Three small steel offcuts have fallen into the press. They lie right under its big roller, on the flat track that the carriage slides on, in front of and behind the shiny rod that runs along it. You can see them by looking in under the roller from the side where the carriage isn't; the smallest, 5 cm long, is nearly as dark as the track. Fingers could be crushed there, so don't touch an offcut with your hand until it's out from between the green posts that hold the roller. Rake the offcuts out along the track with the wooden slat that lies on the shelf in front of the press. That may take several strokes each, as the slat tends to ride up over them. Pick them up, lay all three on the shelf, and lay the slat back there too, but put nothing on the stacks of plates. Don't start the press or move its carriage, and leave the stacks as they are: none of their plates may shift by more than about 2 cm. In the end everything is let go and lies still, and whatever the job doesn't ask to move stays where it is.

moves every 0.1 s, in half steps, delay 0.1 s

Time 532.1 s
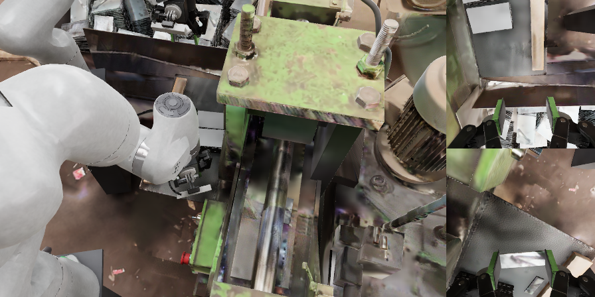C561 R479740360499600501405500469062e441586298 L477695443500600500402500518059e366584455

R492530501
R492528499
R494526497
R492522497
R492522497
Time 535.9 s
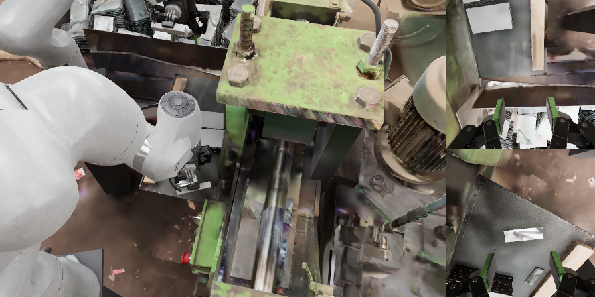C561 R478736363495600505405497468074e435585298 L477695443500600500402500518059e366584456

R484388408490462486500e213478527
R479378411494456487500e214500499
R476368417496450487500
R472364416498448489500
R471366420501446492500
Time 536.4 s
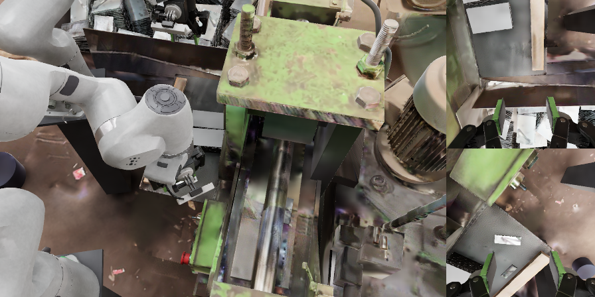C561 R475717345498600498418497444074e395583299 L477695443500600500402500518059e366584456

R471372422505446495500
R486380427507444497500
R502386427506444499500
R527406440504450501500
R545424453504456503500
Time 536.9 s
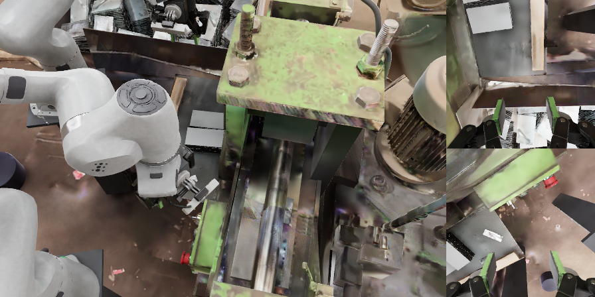C561 R476697329502600499440500420074e371589291 L477695443500600500402500518059e366584456

R559436466503460505500
R575450476501468506505
R586462486503472509505
R594476494502476511505
R573488502502482513500
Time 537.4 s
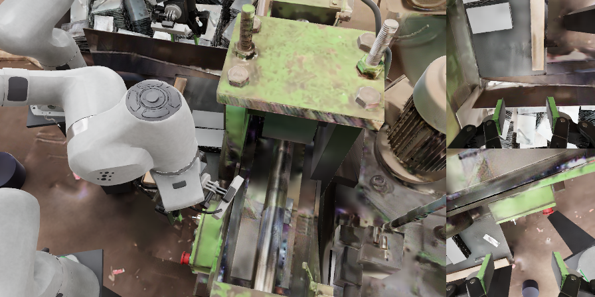C561 R488688322505600499455501411079e374588291 L477695443500600500402500518059e366584456

R580494506504484511500
R590496507505484509500
R603494506503482507500
R584496506503486507500
R588498505503486507505
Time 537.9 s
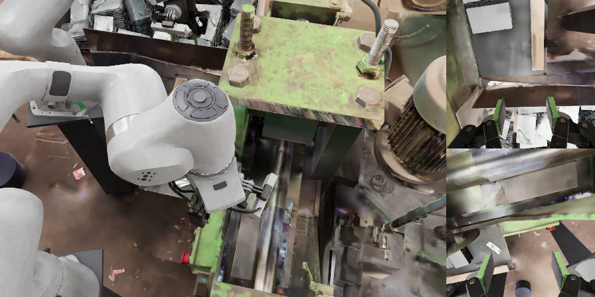C561 R501686321503600499462500408079e389582293 L477695443500600500402500518059e366584456

R595498504503484507505
R607496502503484507505
R587498503503486507500
R593500504503486507500
R597502501503486505500
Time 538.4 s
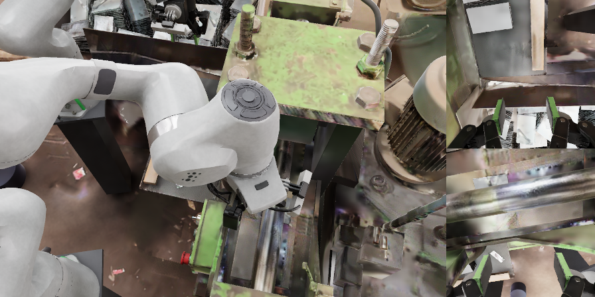C561 R515686320502600499467500405084e404580293 L477695443500600500402500518059e366584456

R608500500503484505500
R587502501503486505500
R591508502503486505500
R595514500503486507500
R602516499501486504500
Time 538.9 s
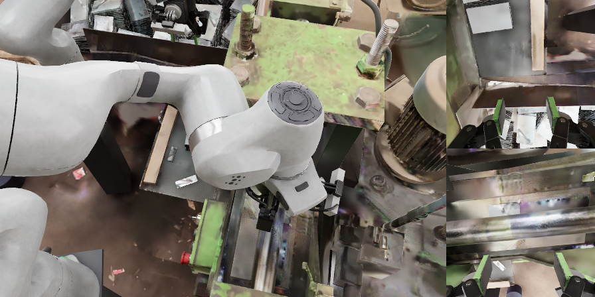C561 R529685319502600500474500404084e418580292 L477695443500600500402500518059e366584456

R589544503501488506505
R570574508501490506505
R551576509501492504505
R534580512501494504500
R524574512501494504500
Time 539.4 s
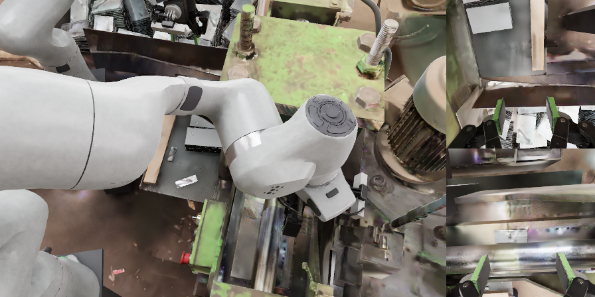C561 R539695320501600500478500403088e432582290 L477695443500600500402500518059e366584456

R518560511
R514554513
R512550512
R508542512
R504540513
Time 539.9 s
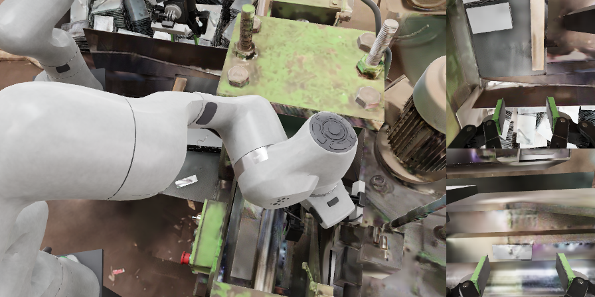C561 R541703320500600501479501402088e438583290 L477695443500600500402500518059e366584456

R502536513
R502530511
R502528511
R502528511
R502528511
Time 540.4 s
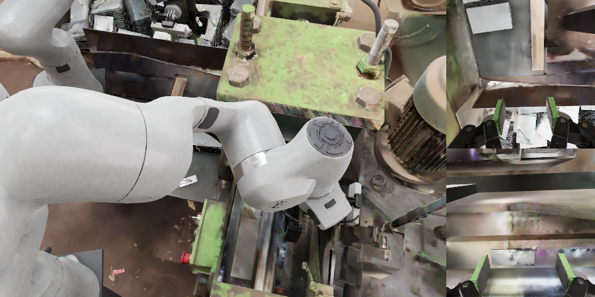C561 R540706321500600501480501402088e440584290 L477695443500600500402500518059e366584456

R502528511
R505528509
R505526509
R503524509
R503520509
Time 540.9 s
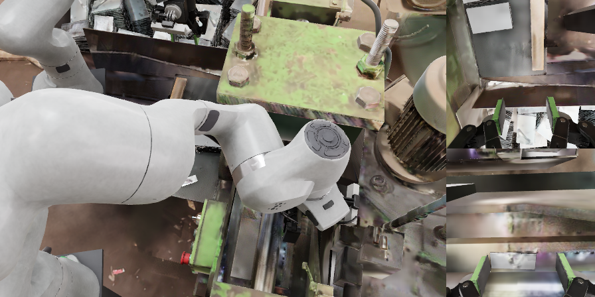C561 R540708321500600501480501402088e441584290 L477695443500600500402500518059e366584456

R503518509
R503516509
R503516509
R503516509
R503512505
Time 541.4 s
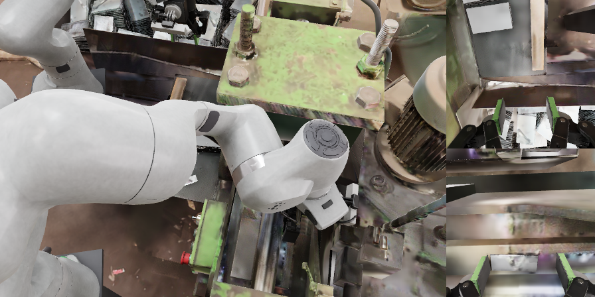C561 R540709322500600500480501402088e441585290 L477695443500600500402500518059e366584456

R502508502
hold
hold
hold
hold
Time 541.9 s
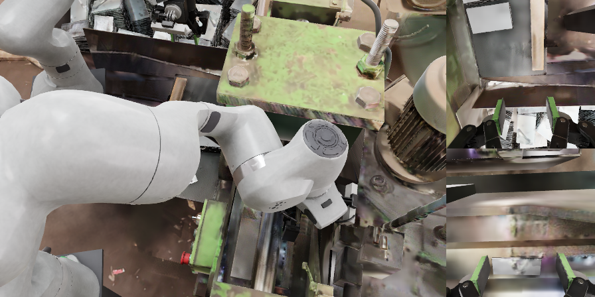C561 R540710323500600500480500402088e442585290 L477695443500600500402500518059e366584456

R502494498500500500493
R502490498500500500493
R500488498500500500486
R496492499500500500493
R496492499500500502487
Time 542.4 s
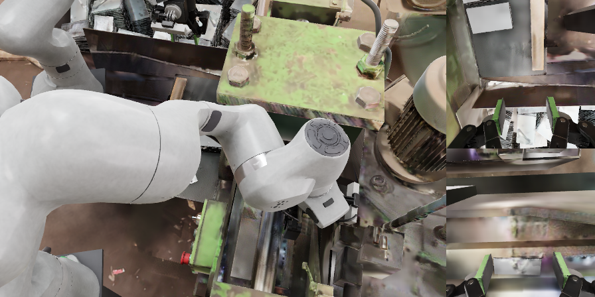C561 R541709323501600500480500402074e443585290 L477695443500600500402500518059e366584456

R494494499500502502493
R494494499500502502487
R490498496500502502493
R492498497500502502493
R491500494
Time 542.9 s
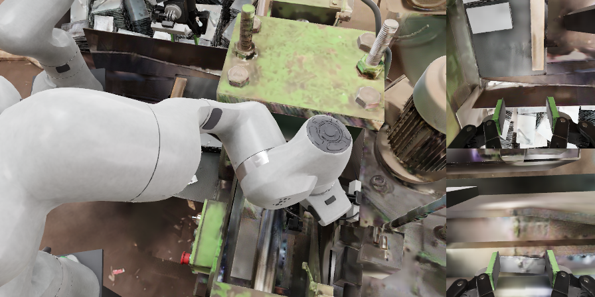C561 R542708323501600500480500402063e442585290 L477695443500600500402500518059e366584456

R491500494
R491500494
R491500494
R491500494
R493500495
R493500495
R493500495502500500460
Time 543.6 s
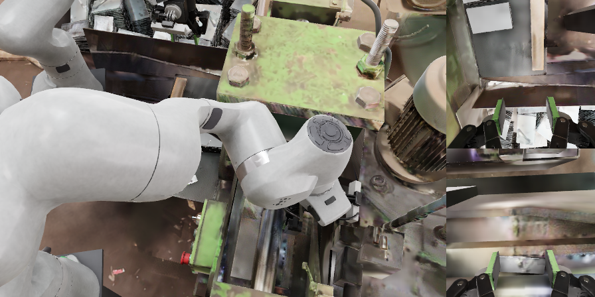C561 R542708323500600500479500402063e442585290 L477695443500600500402500518059e366584456

R492500497502500500460
R492500497502500500460
R492500497
R492500497
R494500497
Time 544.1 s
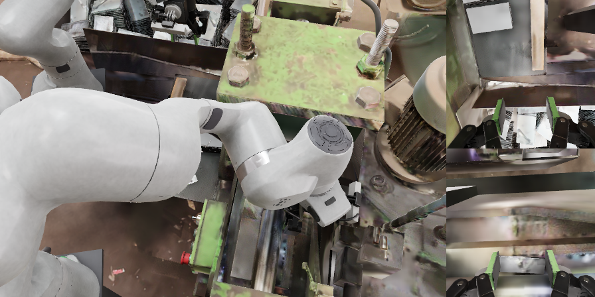C561 R541708323500600500478500402063e442585290 L477695443500600500402500518059e366584456

R494500497
R496500499
hold
R512494500
R527488497
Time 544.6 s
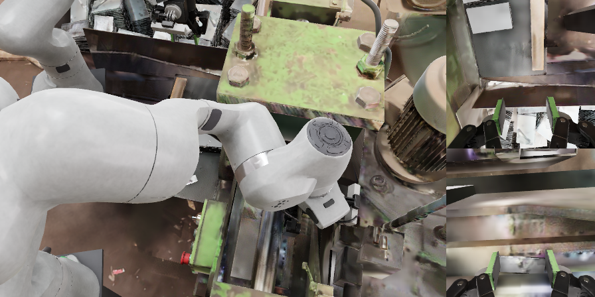C561 R541708322499600500478500402063e442585290 L477695443500600500402500518059e366584456

R530456493
R532426491
R532392493
R529366495
R527380499501498494490
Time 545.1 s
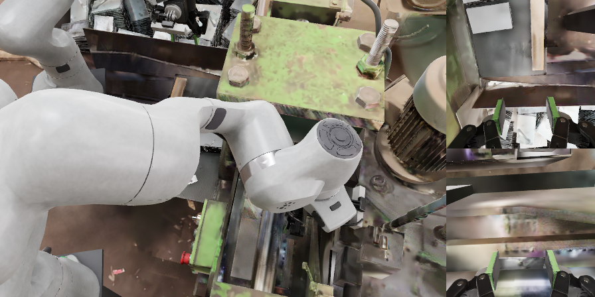C561 R542703319497600500478500402063e440584289 L477695443500600500402500518059e366584456

R522402502501498494490
R515434509501498494490
R514462511
R516476513
R516480513
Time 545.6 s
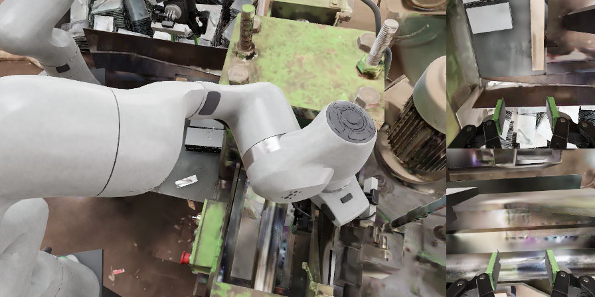C561 R543693318498600500478499402063e436583289 L477695443500600500402500518059e366584456

R516480513
R514484511
R509488508
R503496505
hold
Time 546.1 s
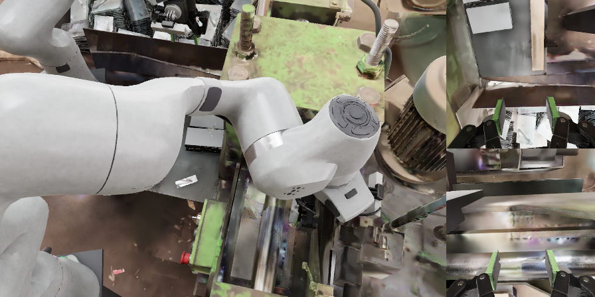C561 R545690319500600501479501402063e436583290 L477695443500600500402500518059e366584456

hold
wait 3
R470482507
R439462512
R412462515
R394466514
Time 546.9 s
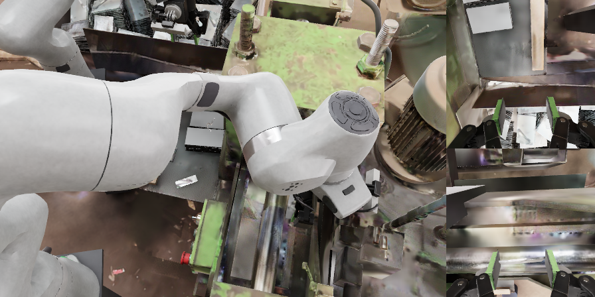C561 R540688322498600502479502402063e432582290 L477695443500600500402500518059e366584456

R385480510497500495490
R407490500495500495490
R409496496495500495490
R409500498
R402502503
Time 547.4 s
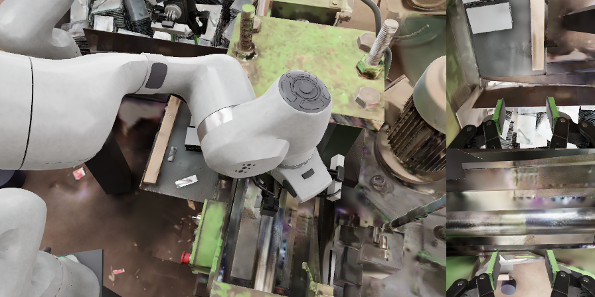C561 R524685326498600501480501402063e416579292 L477695443500600500402500518059e366584456

R421500500
R419500498497502493490
R413500499499502494490
R404502502499502494490
R421500497497502493490
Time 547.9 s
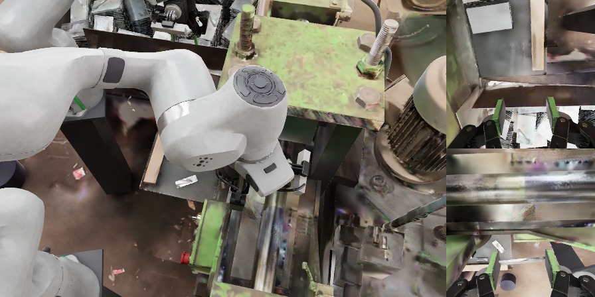C561 R509686329497600502480501402063e403580293 L477695443500600500402500518059e366584456

R418500494497502493490
R414500495497504493490
R403502499497504495490
R422502495497504493490
R419502496495506493490
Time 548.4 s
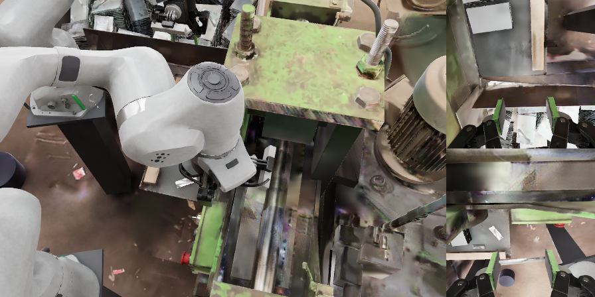C561 R494687331497600502482501402063e389582291 L477695443500600500402500518059e366584456

R415504497497506493490
R407506500497508493490
R425504497497508491490
R427510500495508491490
R424518503495508491490
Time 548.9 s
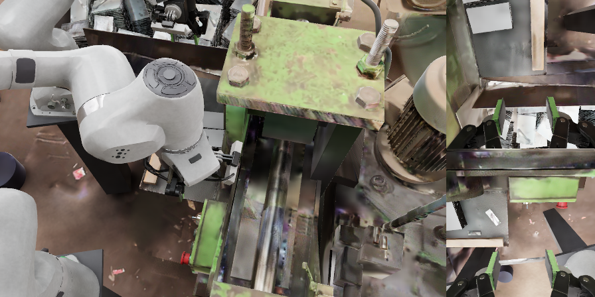C561 R479688334497600502483501401063e376587288 L477695443500600500402500518059e366584456

R417526510497508491490
R434520505497508491490
R444532509497508491490
R453542516497510491490
R453556526497510491490
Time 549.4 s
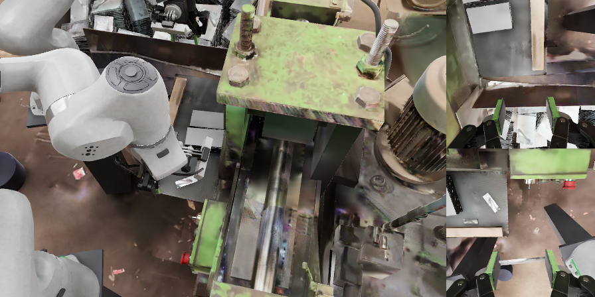C561 R466693339496600501483501401063e368591284 L477695443500600500402500518059e366584456

R470546519498508489490
R486554524498508489490
R499564530499508492490
R503578541499508494490
R504568535499508496490
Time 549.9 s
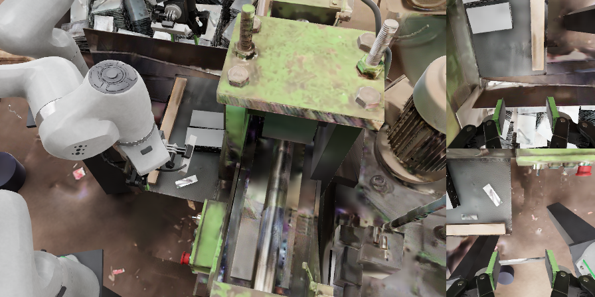C561 R461702345500600501483501402063e369590284 L477695443500600500402500518059e366584456

R507576540498508500490
R513580545500508500490
R517586552500508500490
R515570543500508502490
R516572547502506502490
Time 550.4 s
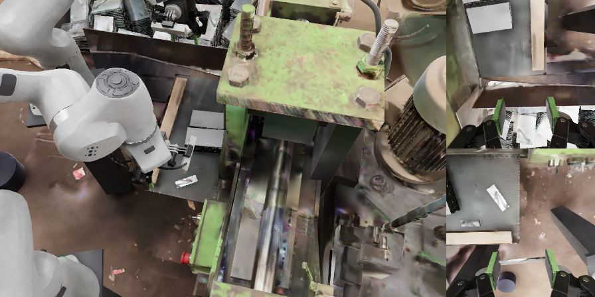C561 R461715352501600500482500402063e383585291 L477695443500600500402500518059e366584456

R521574552502506502490
R525584557
R518568548
R512576547502506502490
R513578543504504503490
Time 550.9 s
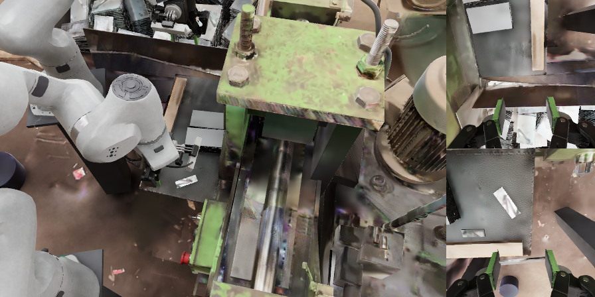C561 R463727358501600498481499402063e404581300 L477695443500600500402500518059e366584456

R510572538504506501490
R500570536509506506490
R496562534511506508490
R495554530511504508490
R494542525509504506490
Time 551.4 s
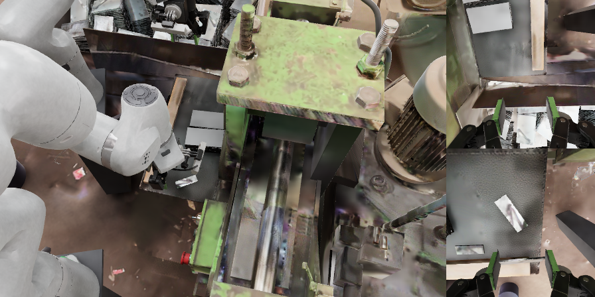C561 R466739360501600497481497402063e429583301 L477695443500600500402500518059e366584456

R496534524508504503490
R496526522506504499490
R499520520506502499490
R499520518506502499490
R499520516506502499490
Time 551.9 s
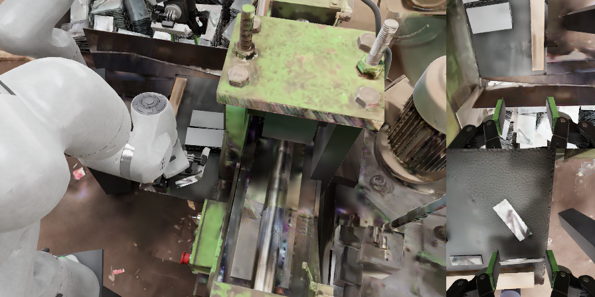C561 R466744360500600498480498402063e440586301 L477695443500600500402500518059e366584456

R497518516506502499490
R495518517506502499490
R493520517506502501490
R493520517506504501490
R491518517508504503490
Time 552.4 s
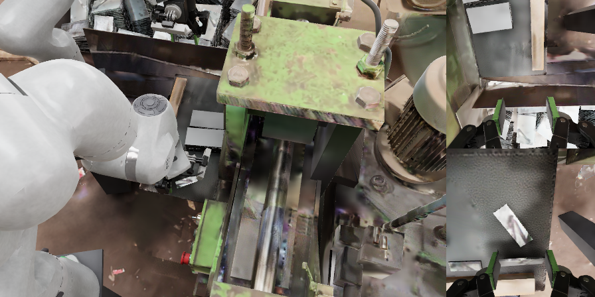C561 R468745360501600497481497402063e442587302 L477695443500600500402500518059e366584456

R489516516508504503490
R487514518508502503490
R487512518508502501490
R487512518508502501490
R487512518508502503490
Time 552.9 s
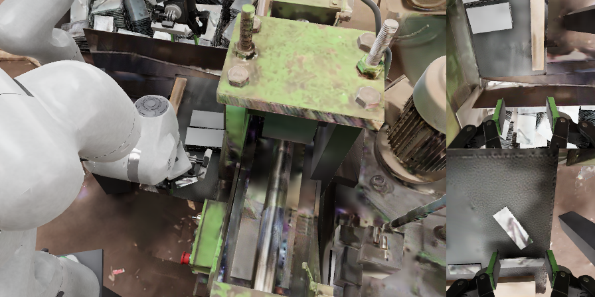C561 R468746361501600498480499402063e443587302 L477695443500600500402500518059e366584456

R485510514
R488506508
R493502503
hold
R498496498
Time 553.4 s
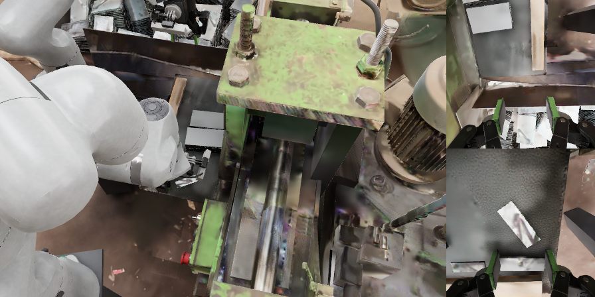C561 R466748363499600501479501402063e446589303 L477695443500600500402500518059e366584456

R501496496
R503496496
R503496494
R503496494
R503496494
R503496494
R503496494
R503496494498500498514
R503496494498500498512
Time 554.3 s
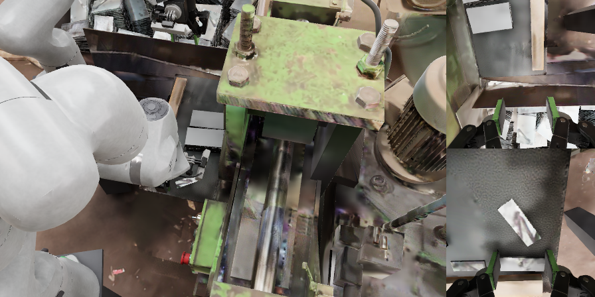C561 R466748363499600501479501402063e446589303 L477695443500600500402500518059e366584456

R503496494498500498512
R503496494498500498508
R503496494
R503496494
R505496495
R505496495
R503496496
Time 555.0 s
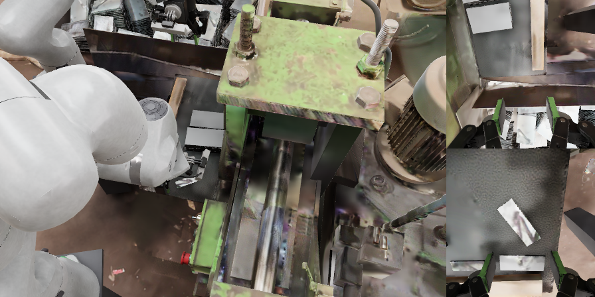C561 R466748363499600501479501402075e446589303 L477695443500600500402500518059e366584456

R503498496
hold
R500452500
R500406500
R500364498500498500506e242442502
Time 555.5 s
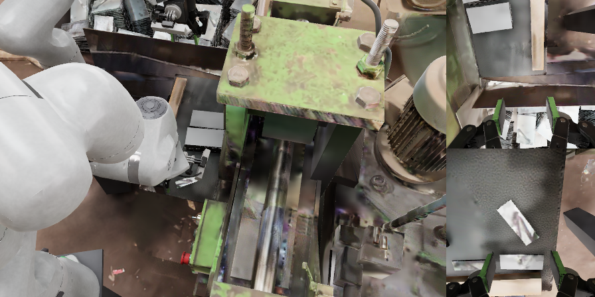C561 R466744364498600501477501403075e438587302 L477695443500600500402500518059e366584456

R507338485499494496506e183454504
R506320479497494493513e159476498
R502348488499492492508e210492496
R497330504504492490507e230514476
R495370515506490491500
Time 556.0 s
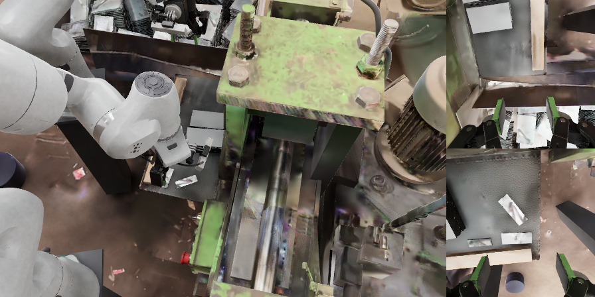C561 R467722360497600497476497403088e407581301 L477695443500600500402500518059e366584456

R497416518507492493500
R497464518508492499500
R495494517509494508500
R493506517510494512500
R495506519510494512500
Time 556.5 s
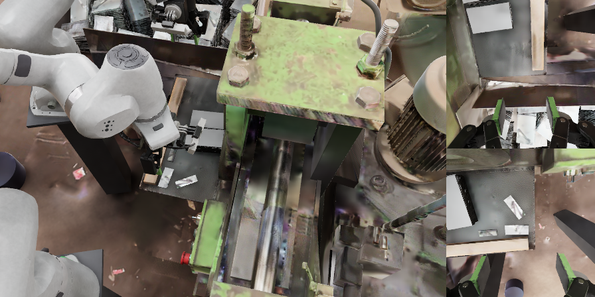C561 R467712360505600497476498403088e386584298 L477695443500600500402500518059e366584456

R495504519508492512500
R495506517505494509500
R495504517503496507500
R495500515
R500498510
